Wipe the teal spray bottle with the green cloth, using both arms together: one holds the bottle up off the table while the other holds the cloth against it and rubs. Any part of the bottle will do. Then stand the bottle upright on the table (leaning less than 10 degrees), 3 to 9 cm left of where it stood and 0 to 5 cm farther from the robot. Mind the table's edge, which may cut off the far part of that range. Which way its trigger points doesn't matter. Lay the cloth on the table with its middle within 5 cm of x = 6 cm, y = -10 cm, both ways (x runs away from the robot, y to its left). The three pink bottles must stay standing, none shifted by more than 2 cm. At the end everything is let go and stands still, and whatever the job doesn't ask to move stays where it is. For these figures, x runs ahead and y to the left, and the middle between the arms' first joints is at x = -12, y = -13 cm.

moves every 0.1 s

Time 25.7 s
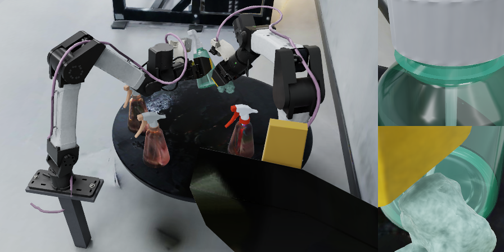C539 R519658508462581544571496570043 L508652523577510563559450436061

R494499503 L501494501
R492495506 L500494500
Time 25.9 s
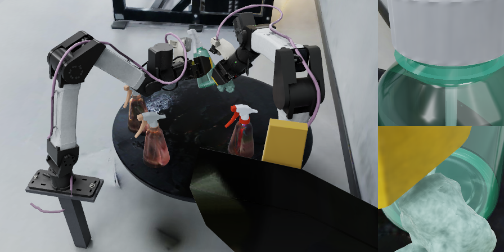C539 R519656509461581545571495570043 L508651523577508563558450435061

R491495507 L500497500
R491501506496500500500
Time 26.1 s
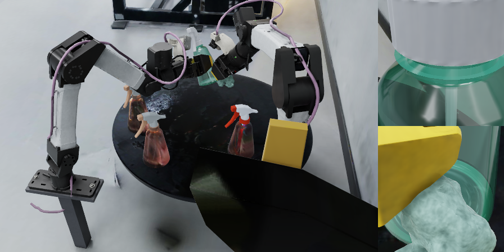C539 R519653510461580546571495570043 L508649523577505563557450435061

R492506504496500499500 L500505500
R492507503496501500500 L500506500
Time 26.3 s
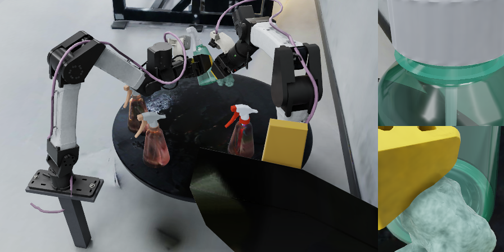C539 R518653510462581544571495570043 L508649523577505564557450435061

R494510501 L501506500
R496513499 L501506499
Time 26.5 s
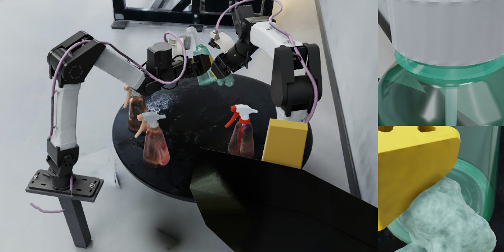C539 R518652510462581544572496570043 L508649523577505564557450435061

R498518496 L501505499
R501522493 L501505499
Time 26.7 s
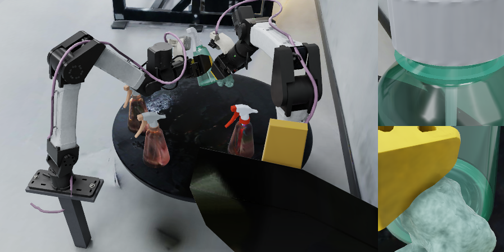C539 R518653510462581544572496570043 L508650523577506564558450435061

R503523491 L501504500
R504520490 L501498500
